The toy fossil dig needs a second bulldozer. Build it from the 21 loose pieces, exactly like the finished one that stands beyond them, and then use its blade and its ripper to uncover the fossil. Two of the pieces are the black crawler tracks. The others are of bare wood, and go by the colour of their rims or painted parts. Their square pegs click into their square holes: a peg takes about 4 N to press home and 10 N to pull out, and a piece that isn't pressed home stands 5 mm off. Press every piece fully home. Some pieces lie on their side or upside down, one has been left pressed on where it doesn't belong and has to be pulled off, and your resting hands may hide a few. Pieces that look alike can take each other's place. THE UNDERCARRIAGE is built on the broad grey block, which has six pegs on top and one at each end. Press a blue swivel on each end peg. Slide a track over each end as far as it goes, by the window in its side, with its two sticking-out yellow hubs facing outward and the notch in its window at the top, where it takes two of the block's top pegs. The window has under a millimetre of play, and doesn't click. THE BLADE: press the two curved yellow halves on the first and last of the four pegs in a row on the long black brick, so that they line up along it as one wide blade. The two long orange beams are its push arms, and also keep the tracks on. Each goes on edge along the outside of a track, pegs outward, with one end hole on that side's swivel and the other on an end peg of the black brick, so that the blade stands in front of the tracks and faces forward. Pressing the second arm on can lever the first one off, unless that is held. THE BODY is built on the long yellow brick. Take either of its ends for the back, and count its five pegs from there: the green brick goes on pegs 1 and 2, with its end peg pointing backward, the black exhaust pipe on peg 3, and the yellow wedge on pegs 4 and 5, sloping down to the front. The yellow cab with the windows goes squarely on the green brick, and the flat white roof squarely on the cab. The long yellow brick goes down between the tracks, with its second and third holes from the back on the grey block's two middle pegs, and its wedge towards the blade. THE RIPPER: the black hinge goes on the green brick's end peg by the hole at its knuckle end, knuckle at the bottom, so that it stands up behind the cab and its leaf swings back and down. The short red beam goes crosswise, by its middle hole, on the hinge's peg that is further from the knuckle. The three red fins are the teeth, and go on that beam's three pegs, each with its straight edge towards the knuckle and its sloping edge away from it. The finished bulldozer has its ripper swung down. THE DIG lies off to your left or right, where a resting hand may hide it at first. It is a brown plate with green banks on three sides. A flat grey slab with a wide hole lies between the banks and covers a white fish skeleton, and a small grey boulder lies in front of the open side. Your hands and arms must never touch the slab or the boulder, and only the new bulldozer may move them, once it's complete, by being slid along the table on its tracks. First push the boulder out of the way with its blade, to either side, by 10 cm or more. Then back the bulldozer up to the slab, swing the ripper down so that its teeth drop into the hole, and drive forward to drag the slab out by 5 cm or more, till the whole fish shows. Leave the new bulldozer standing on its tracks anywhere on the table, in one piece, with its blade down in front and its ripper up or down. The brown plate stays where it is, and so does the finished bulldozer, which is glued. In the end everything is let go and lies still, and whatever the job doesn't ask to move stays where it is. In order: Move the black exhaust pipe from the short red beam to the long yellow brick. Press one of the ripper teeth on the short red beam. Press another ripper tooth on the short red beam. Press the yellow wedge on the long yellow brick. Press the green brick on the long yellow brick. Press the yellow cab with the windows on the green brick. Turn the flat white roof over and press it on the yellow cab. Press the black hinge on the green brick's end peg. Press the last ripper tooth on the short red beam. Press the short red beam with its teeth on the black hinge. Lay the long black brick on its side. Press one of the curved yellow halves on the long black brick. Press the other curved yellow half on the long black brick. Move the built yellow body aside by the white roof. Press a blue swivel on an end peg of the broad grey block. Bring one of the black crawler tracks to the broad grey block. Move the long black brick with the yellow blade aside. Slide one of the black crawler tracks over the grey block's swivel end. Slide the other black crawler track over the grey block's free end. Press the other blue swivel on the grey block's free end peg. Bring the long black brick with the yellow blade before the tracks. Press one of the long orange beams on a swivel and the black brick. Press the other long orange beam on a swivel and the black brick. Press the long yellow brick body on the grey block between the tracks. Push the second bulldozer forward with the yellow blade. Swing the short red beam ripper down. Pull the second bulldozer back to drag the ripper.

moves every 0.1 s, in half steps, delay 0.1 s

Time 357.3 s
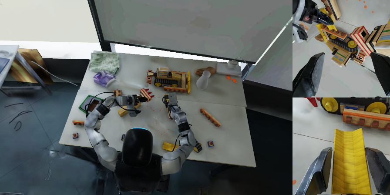C560 R538761403488553584599500513043e556733320 L495734384561566543421557525064e433706336

R496502499
R496502499
R496502499
R495502497
R496502499
R496502499
R496502499
R497502499
R497502499
R498504501502500499490
R497504503
R500522494497500499490
